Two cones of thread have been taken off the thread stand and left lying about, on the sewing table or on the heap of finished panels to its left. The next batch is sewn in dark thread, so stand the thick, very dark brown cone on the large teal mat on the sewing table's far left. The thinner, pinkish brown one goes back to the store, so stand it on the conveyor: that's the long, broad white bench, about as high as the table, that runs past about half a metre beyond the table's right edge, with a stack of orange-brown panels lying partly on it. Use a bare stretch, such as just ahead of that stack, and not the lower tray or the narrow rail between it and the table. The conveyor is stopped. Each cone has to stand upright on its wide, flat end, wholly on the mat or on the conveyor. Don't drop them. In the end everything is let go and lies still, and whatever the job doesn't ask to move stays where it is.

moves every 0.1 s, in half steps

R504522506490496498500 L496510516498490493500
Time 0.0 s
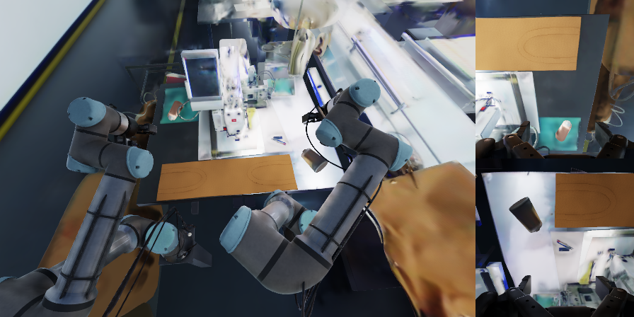C559 R575662395492588546400496491087 L398659380499588548400502494087

R509544514478494496500 L494522532496480488500
R520588527458486492500 L488546566495460474500
R528622539440480488500 L482568592493442463500
R534660552422474481500 L478592620491426451500
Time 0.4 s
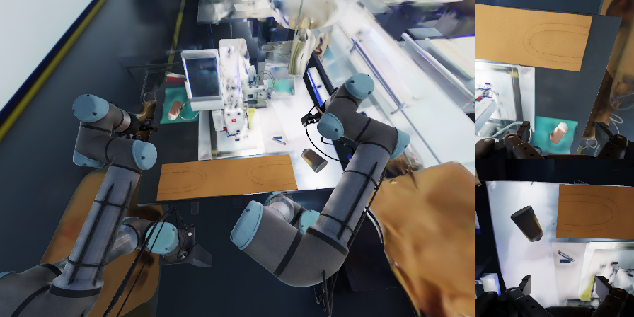C559 R577671398493595532401497487087 L397664387500589546403511479087

R539686560409470476500 L472608639488414442500
R540706564400466470500 L469620653488406436500
R543714568395464466500 L466626661488404431500
R542720570395464462500 L465628664487402428500
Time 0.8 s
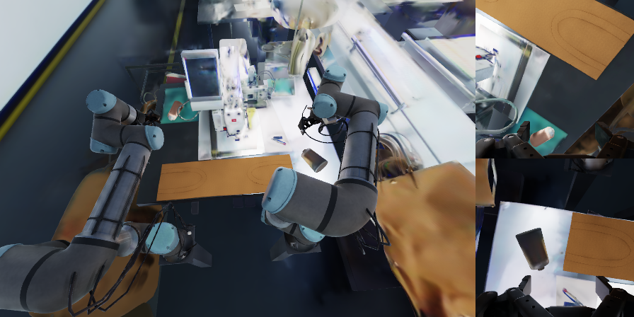C559 R583695405502600491403499475087 L394678405507590543423532445087

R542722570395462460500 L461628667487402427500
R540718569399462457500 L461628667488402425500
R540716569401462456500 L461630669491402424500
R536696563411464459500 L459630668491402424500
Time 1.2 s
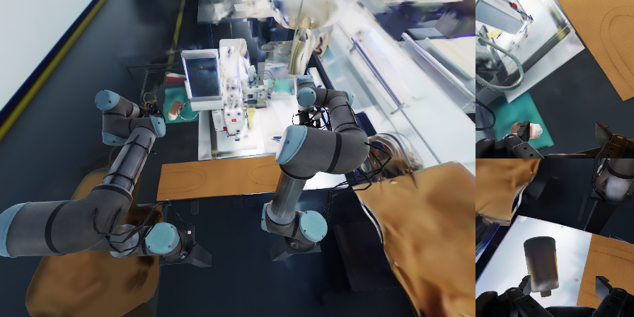C559 R588721413522585452408501460087 L390693425517589543464546419087

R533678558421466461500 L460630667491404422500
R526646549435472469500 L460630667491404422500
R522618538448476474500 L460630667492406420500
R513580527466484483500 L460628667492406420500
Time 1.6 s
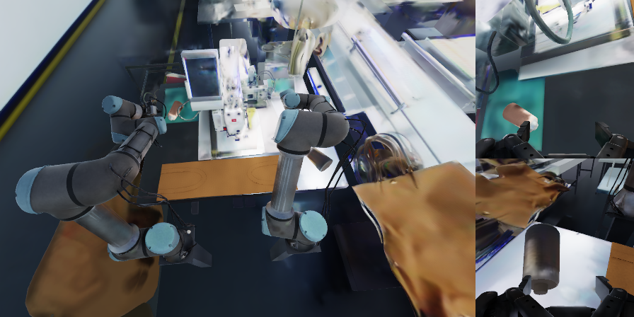C559 R591740419540563434414500449087 L385709446527583549515547413087

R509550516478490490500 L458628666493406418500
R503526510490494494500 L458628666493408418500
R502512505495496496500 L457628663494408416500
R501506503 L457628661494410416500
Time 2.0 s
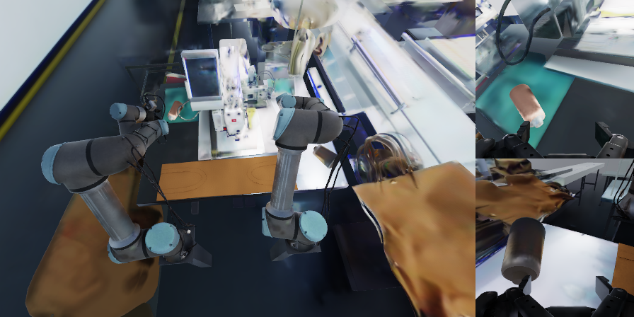C559 R592744420544558431416500446087 L380724466532574559561531427087

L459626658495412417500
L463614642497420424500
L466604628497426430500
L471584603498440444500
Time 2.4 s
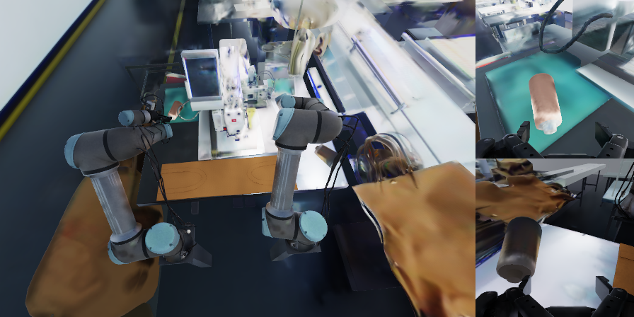C559 R592745421545557431416500445087 L376738484532565569588505453087

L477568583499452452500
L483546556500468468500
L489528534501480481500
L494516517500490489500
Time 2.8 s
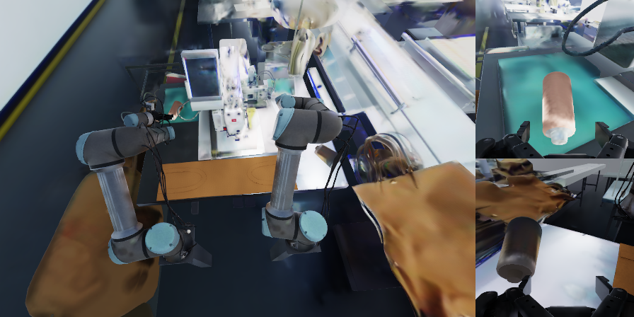C559 R592745421545557431416500445087 L374744491531560574594491467087

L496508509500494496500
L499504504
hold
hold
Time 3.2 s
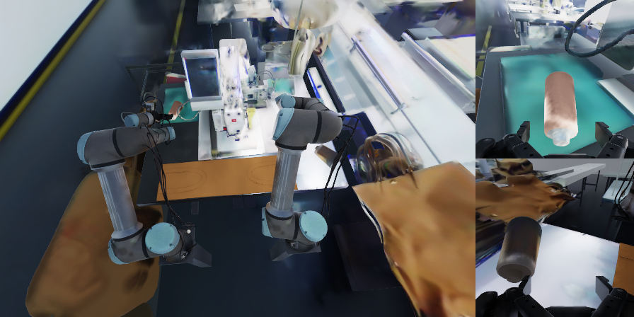C559 R592745421545557431416500445087 L373745492530560574595489470087

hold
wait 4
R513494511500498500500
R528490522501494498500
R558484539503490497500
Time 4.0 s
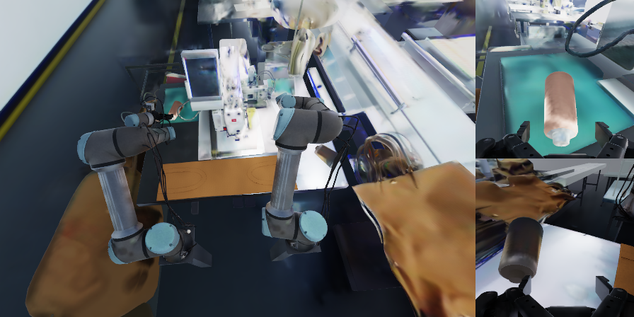C559 R593744422546557432417500445087 L373745492530560574595490470087

R583482551504486495500
R602492548503488499500
R611500540500490500500
R600510525497496501500
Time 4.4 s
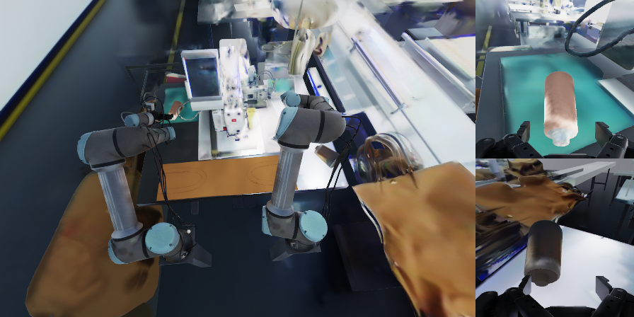C559 R604742427549558435420502441087 L373745492530560574595490470087

R587516514497498503500
R560514506
R538512502
R521508502
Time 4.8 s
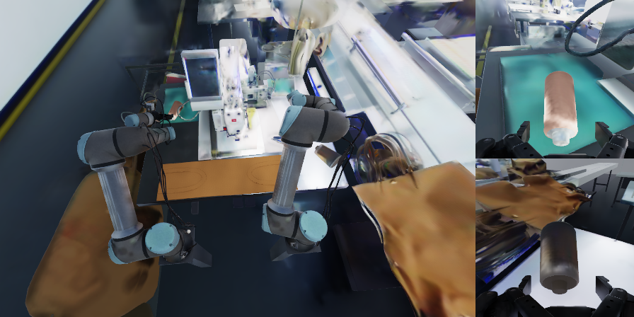C559 R613744428549558434420500440087 L373745492530560574595490470087

R510506502
R506504502
R504504501
hold
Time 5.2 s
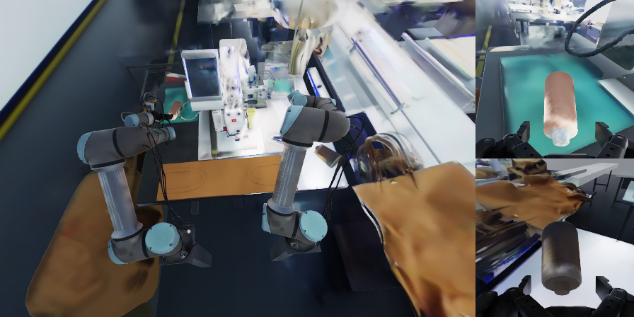C559 R613744428549557434420500440087 L373745492530560574595490470087

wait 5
R508512486 L506512511503500510500
R516524474500502500500 L513524522507500520500
R531542452 L523544545507500520500
R544554435 L528562566506500517500
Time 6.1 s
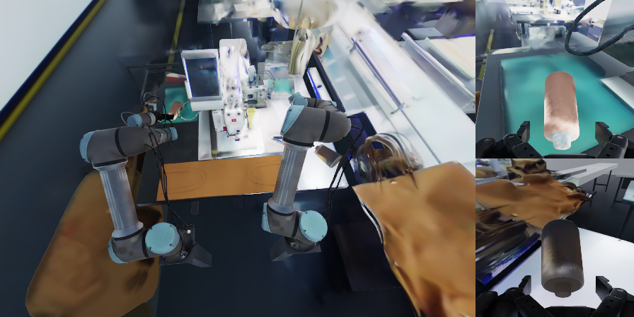C559 R616747426549557434420500441087 L375747495527560576595495470087

R547554432 L530566573504498512500
R547554432 L527564575502500507500
R540544440 L522556564
R534538451 L520548555
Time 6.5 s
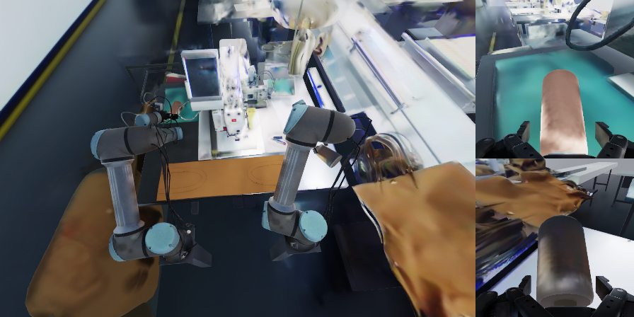C559 R621754418548557434419500441087 L378754503524560577595500470087

R522524466 L514534537
R515514478 L508524524
R508506486500500500460 L506516513500500500460
R505502491500500500460 L503510508500500500460
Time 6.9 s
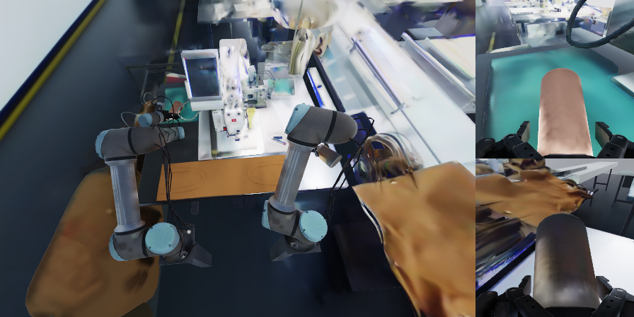C559 R623757415548557434419500441087 L379757507524560577595500470087

R502500494500500500460 L503508503500500500460
L501506503
R501500498500500500460 L501504503500500500460
R501500498500500500460 L500504500500500500460
